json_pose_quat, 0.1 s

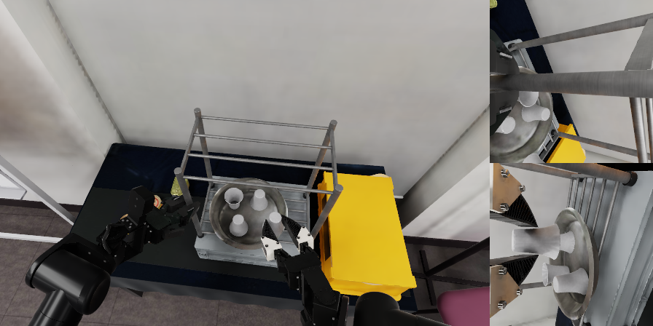R 490 -47 284, 80 32 -51, -36 93 2, 43. L 493 192 349, 74 -47 -47, -53 -85 0, 18. Camera 152 3 1051, 57 7 -82, 12 -99 0
{"right": {"position": [0.490, -0.047, 0.284], "rotation": [0.486, -0.155, 0.854, 0.101], "gripper": 0.043}, "left": {"position": [0.493, 0.192, 0.349], "rotation": [0.143, 0.824, -0.238, 0.493], "gripper": 0.018}}

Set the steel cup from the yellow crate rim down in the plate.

{"right": {"position": [0.498, -0.038, 0.275], "rotation": [0.489, -0.157, 0.853, 0.098], "gripper": 0.000}, "left": {"rotation": [0.144, 0.824, -0.239, 0.493], "gripper": 0.000}}
